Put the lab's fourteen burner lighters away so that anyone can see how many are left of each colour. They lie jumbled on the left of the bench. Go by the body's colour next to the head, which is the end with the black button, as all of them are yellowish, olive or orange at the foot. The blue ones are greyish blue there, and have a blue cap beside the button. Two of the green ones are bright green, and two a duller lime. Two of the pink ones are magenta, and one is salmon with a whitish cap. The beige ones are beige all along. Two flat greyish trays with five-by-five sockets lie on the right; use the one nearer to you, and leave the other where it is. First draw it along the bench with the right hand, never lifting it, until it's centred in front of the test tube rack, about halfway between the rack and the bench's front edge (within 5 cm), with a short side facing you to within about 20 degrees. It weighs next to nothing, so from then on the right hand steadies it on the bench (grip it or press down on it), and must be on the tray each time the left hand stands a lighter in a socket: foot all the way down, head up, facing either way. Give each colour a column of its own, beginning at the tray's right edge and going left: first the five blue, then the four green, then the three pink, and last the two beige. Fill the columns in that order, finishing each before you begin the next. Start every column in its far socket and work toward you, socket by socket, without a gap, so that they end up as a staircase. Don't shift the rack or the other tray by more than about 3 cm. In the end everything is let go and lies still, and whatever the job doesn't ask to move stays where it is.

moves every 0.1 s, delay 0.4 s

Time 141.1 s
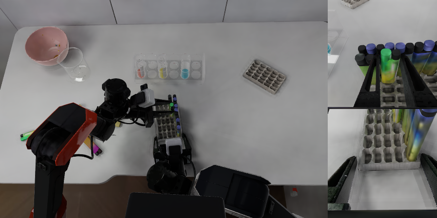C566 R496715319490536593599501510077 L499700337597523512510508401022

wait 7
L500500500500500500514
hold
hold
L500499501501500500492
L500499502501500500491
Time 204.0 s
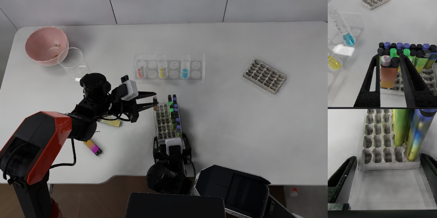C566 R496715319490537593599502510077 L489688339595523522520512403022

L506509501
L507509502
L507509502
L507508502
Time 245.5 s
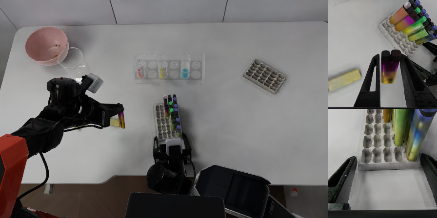C566 R496715319490537593599501510077 L465688332574554540564460435022

L523510494513515499490
L523511494512514499490
L523511494512514499490
L524512494512514499490
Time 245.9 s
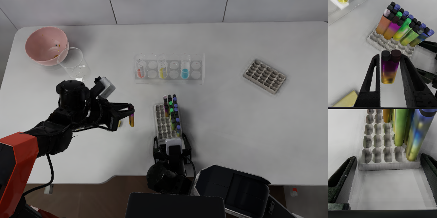C566 R496715319490537593599501510077 L472688331581546536551473419022

L524512494513514498490
L523514494513514498490
L522515494512513499490
L514513495506508500490
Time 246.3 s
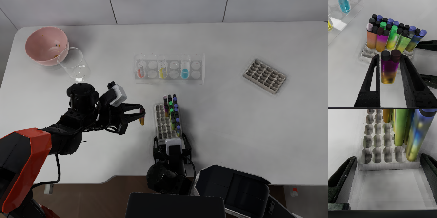C566 R496715319490537593599501510077 L480689330588537529535491407022

L513513496505507500490
L513510497507508499490
L513511497507508499490
L508510498504505500490
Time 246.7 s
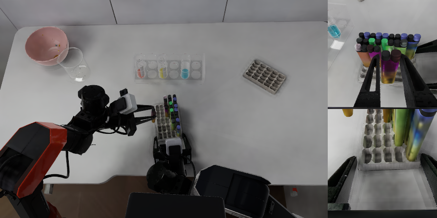C566 R496715319490537593599501510077 L487691329593530521520508402022

L507509499
L507508500
L508508501
L507509501
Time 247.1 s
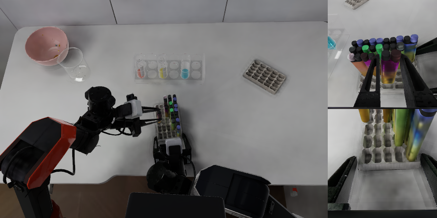C566 R496715319490537593599501510077 L490693328595527516512517402022

L507508501
L505507500
L503505500
L501503499
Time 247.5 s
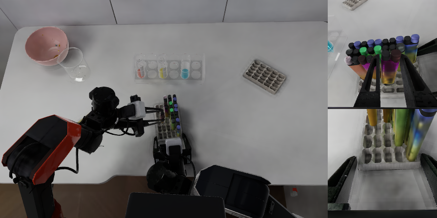C566 R496715319490537593599501510077 L493694329595526516511518402022

L501503499
L501502499
L501502499
L501502499
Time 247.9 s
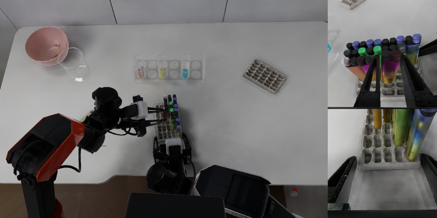C566 R496715319490537593599501510077 L493696329595526516511518402022

L501502499
hold
hold
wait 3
L505504502499499502490
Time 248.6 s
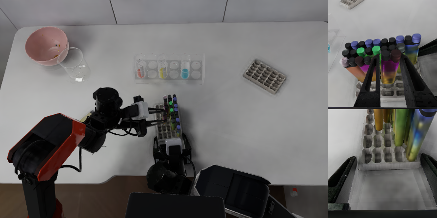C566 R496715319490537593599501510077 L494696329595527515511518402022

L509508504499499504490
L509506502499500504490
L505505500
L502506500
L500507500
L500508500
L500507501
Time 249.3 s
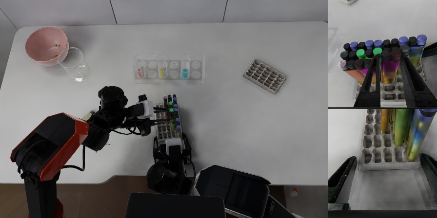C566 R496715319490537593599501510077 L496698330594530516511517402022

L500508500
L500508499
L500508499499500500490
L499508498497500499490
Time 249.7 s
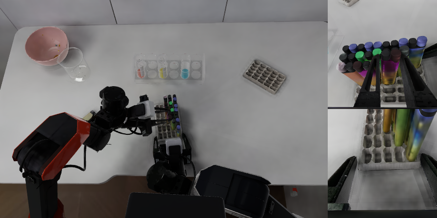C566 R496715319490537593599501510077 L497698330594529516511518402022

L499507498495500499490
L497506501493500497490
L496505503491500496490
L497506502493500498490
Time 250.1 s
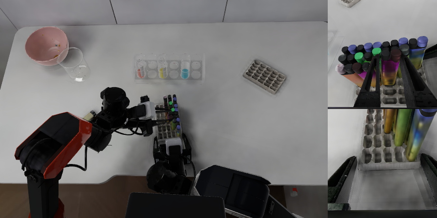C566 R496715319490537593599501510077 L497699330595529516511518402022

L498506502495500499490
L497506502495501498490
L497505502496501499490
L498505501
